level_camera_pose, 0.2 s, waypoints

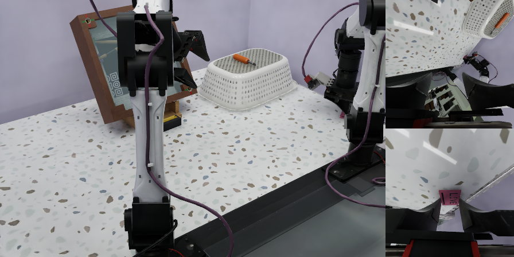R 487 642 1179, 0 100 0, 45 0 90, 49. L 9 431 1019, 37 85 38, 37 -50 78, 83. Camera 654, 0 51 86, 100 0 0
R622660545500600500545500590049 L502608505537585538537450578083

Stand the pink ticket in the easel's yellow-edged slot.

R622658543499600497545503589030 L502608505536585538536449578084
